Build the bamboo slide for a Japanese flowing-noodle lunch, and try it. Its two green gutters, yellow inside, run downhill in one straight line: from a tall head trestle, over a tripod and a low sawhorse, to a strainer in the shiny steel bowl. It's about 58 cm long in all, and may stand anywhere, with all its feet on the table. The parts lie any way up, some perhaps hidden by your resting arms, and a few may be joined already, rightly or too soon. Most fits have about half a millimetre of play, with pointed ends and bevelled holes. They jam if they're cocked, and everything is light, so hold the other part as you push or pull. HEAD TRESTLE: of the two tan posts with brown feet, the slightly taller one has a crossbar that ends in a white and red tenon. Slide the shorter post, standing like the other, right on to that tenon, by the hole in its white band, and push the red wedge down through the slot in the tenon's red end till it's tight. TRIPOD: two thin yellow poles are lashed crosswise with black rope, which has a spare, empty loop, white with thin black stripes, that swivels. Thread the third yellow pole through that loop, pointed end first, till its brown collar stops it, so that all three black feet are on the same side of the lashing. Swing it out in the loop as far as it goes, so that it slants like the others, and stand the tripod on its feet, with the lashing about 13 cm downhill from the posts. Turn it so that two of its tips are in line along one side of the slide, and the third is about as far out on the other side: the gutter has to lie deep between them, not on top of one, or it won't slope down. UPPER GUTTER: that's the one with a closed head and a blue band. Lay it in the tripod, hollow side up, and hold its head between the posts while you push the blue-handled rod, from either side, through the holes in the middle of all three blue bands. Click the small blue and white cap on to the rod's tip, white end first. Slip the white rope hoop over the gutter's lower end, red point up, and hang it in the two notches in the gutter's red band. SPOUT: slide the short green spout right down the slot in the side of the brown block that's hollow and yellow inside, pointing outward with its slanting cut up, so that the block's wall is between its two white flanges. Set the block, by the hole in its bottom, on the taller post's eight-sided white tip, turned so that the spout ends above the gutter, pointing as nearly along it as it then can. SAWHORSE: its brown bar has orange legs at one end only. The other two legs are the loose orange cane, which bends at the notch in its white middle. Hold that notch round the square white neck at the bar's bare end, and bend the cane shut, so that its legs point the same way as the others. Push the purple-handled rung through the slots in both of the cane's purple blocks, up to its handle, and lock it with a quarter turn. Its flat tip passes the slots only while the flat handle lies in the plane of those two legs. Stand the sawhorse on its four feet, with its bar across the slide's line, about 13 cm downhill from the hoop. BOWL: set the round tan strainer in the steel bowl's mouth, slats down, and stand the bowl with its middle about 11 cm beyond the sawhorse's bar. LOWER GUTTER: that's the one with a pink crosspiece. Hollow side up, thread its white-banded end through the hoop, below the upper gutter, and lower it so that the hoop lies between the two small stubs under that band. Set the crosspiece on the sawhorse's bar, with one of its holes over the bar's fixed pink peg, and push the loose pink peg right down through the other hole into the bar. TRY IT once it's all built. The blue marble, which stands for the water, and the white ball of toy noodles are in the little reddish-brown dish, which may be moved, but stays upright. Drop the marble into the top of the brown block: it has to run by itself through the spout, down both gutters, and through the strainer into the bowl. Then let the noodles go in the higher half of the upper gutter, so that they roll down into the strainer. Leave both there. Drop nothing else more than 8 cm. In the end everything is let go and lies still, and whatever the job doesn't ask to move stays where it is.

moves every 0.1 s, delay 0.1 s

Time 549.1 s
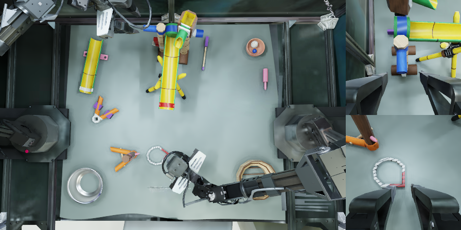C585 R500707231442571540443500418022 L478661329566575495511497599042

R497499502
R497499502
R497499502
R497499503
R497498503
R499500503
R499500502
hold
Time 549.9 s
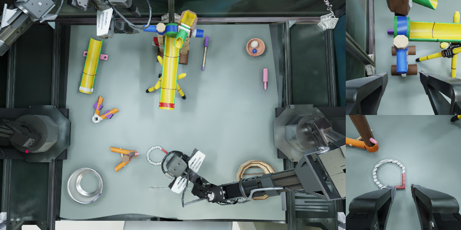C585 R500707231442570541442500418022 L478661329566575495511497599042

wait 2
R497503503
R494506505
R493508505
R494507504
R495506502
